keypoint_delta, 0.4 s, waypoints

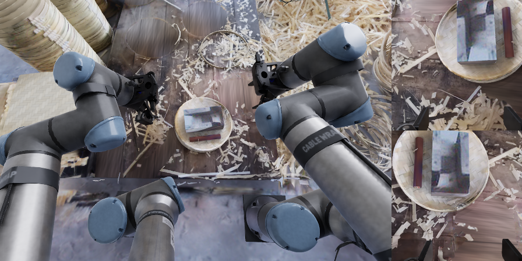R 180 564 330, -31 93 17, -11 -22 97, 81. L -164 566 302, 27 93 24, 11 22 -97, 87. Camera 769, -3 94 34, 100 4 0

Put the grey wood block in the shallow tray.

R503496499500501497500497508 L498497499501501496499499505
